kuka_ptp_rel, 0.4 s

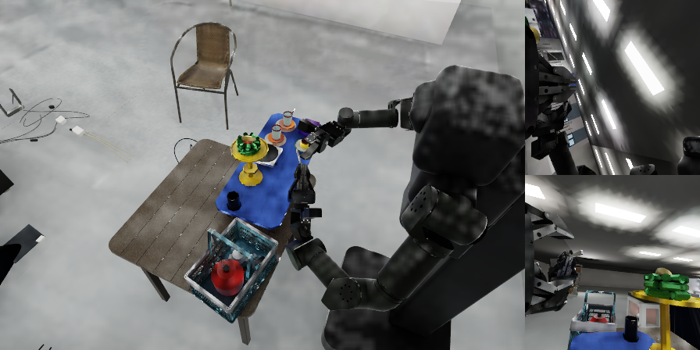R joints -12 -44 25 -92 -125 51 25, 419 -97 360, 31 92 23, 12 20 -97, 69. L joints -17 30 -55 -79 39 -63 -27, 393 28 392, 27 -75 61, -85 -48 -22, 5. Camera 228 750 1192, 26 -60 -75, -92 -39 0

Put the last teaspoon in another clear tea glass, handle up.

R: PTP_REL {A1 -0.79, A2 1.01, A3 -0.12, A4 -3.84, A5 -0.89, A6 -3.66, A7 -5.86}
R: GRIP(69.6)
L: GRIP(0.0)
